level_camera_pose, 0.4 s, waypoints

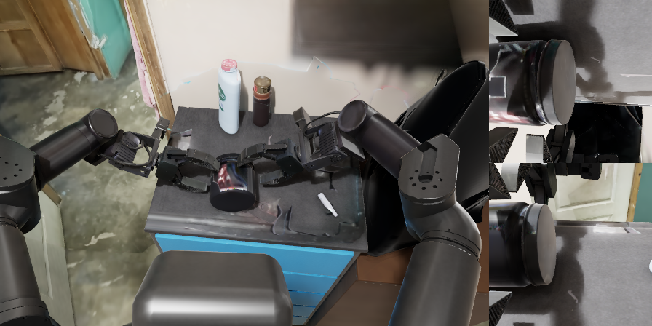R 1 784 509, -83 56 -1, 56 83 0, 102. L -71 791 494, 92 38 -13, 38 -93 0, 103. Camera 867, 0 82 57, 100 0 0
R500696377417556499556583500102 L482698373592538487538407500103

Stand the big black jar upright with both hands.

R499696377417556499556583500103 L483698373592537487537407500103
